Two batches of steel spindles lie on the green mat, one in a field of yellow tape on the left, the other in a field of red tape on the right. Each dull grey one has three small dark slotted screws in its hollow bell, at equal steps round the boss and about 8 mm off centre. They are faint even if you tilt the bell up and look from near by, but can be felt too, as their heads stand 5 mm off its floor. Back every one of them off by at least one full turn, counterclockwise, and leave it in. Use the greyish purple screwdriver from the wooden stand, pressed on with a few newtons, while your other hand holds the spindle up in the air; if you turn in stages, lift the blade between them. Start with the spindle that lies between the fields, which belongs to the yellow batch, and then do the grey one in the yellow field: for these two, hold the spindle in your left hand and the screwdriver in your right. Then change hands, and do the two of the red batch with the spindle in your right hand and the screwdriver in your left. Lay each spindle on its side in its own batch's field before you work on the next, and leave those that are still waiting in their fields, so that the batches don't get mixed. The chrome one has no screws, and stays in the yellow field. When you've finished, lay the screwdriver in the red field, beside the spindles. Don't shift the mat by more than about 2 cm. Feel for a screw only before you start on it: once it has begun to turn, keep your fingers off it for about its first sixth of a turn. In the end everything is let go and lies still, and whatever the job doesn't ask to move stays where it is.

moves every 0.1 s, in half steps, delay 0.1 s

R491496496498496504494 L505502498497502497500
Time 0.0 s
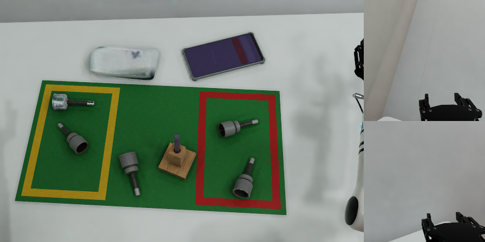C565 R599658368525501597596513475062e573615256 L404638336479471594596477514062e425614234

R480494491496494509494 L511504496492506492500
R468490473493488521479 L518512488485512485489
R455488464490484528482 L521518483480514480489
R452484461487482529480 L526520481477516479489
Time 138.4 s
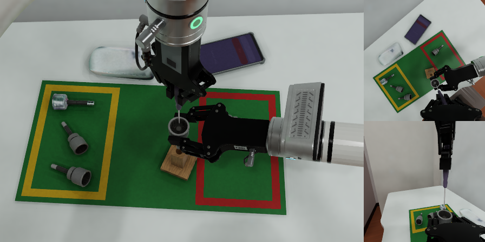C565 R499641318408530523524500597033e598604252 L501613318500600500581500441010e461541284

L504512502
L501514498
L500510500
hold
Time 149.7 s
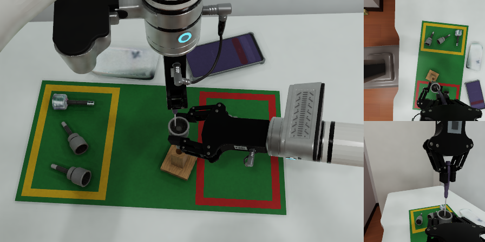C565 R499641318408530523524500597033e598604252 L499620319500600500492500600010e459544286

hold
L497500501
hold
L497504501
L497506501
L497506501
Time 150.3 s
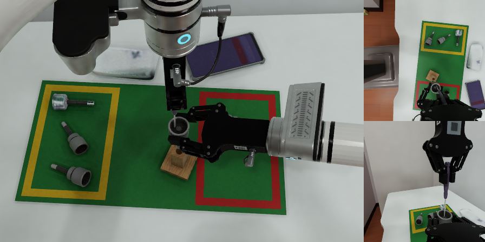C565 R499641318408530523524500597033e598604252 L499620319500600500492500600010e459545286

L499504502
L499504502
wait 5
L497502501499458502491
L497500503499414502491
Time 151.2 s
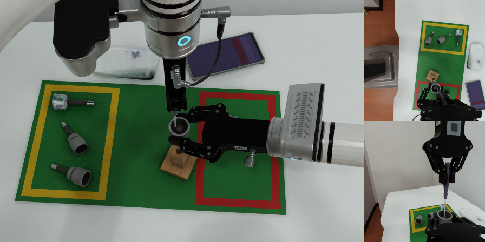C565 R499642318408531523525500597033e598604252 L499621319501600500478500598010e459545286

L497500501499402502491
L497500501500402500491
L496500500500402500491
L496500500500404500491
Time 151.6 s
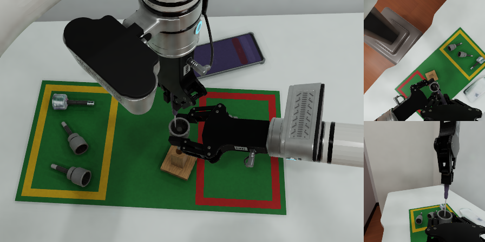C565 R499642318408531523524500597033e598604252 L499621319500600500417500556010e459545286

L496500500500404500491
L497500501499402502491
L497500501499402502491
L498500499500402500491
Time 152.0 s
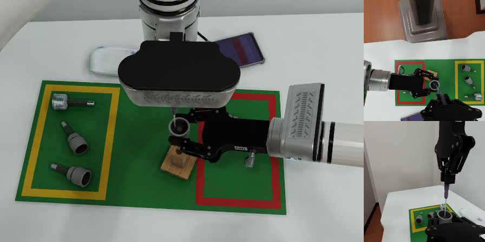C565 R499641318408531523525500597033e598604252 L499621319500600500401500485010e459545286

L497500497500404500491
L496500498500404500491
L499500497500402500491
L499500497500402500491
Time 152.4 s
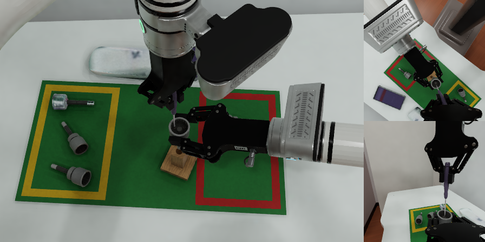C565 R499641318408531523525500597033e598604252 L499621319500600501438500422010e459545286

L499500497498404499491
L499500497498402499491
L499500497500402500491
L501500498500404500491
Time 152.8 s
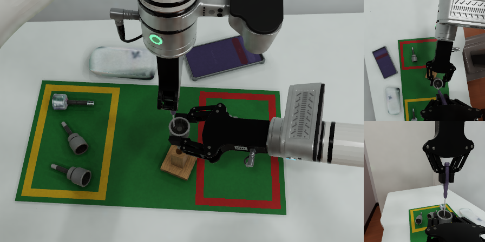C565 R499641318408531523525500597033e598604252 L498621319500600500508500400010e458545286

L501500498500402500491
L501500498500402500491
L501500498500404500491
L501500498500404500491
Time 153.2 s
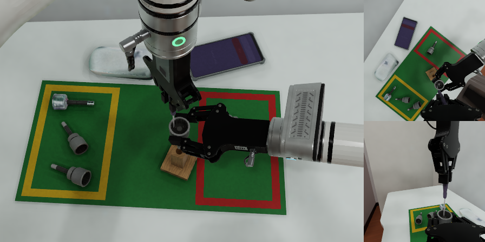C565 R499641318408531523525500597033e598604252 L498621319500600500574500432010e458545286

L503500499500402500491
L503500499500402500491
L502500501500404500491
L502500501500404500491
